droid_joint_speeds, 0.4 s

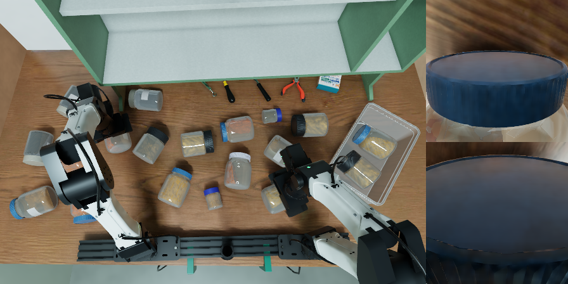R joints 18 77 33 -48 -10 85, 155 -171 42, -7 16 -99, -93 -37 0, 92. L joints 19 119 81 -44 0 0, 385 393 44, 14 6 -99, 34 -94 -1, 92. Camera 22 34 916, 35 1 -94, -1 -100 -2

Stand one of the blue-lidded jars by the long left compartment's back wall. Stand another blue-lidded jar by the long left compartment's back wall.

[0.01, 0.01, -0.01, 0.01, 0.00, 0.01, 0.02, 0.01, 0.01, 0.00, 0.01, 0.00, 0.02, 0.02]
